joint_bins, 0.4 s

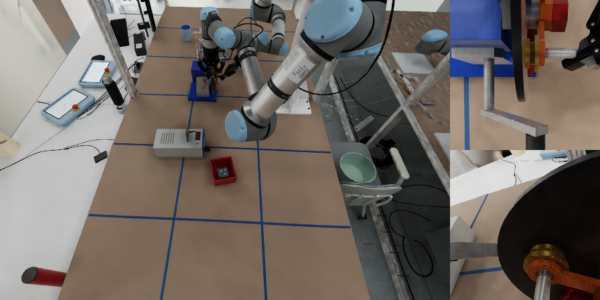R joints 11 -57 101 -56 54 76, 412 29 176, 71 38 -59, 14 -90 -41, 0. L joints -42 -137 -108 -62 -118 34, 464 125 265, 0 0 -100, -100 3 0, 38. Camera 377 1107 1048, 1 -55 -83, -100 -3 1

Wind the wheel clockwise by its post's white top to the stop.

130 123 140 122 130 128 1 128 128 128 128 128 128 112
